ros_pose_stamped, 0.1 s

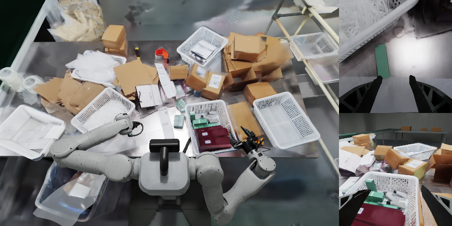R 256 -413 290, 90 34 -28, 35 -94 -1, 82. L 343 259 148, 34 9 -93, 27 -96 0, 46. Camera -160 -40 1326, 46 2 -89, 0 -100 -2
right_pose: {position: {x: 0.2564, y: -0.4133, z: 0.2904}, orientation: {x: -0.787, y: -0.137, z: -0.591, w: 0.110}}
right_gripper: {position: 0.0822}
left_pose: {position: {x: 0.3434, y: 0.2590, z: 0.1478}, orientation: {x: -0.974, y: -0.134, z: -0.180, w: 0.024}}
left_gripper: {position: 0.0457}

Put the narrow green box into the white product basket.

left_pose: {position: {x: 0.3505, y: 0.2909, z: 0.1043}, orientation: {x: -0.964, y: -0.197, z: -0.174, w: 0.035}}
left_gripper: {position: 0.0466}
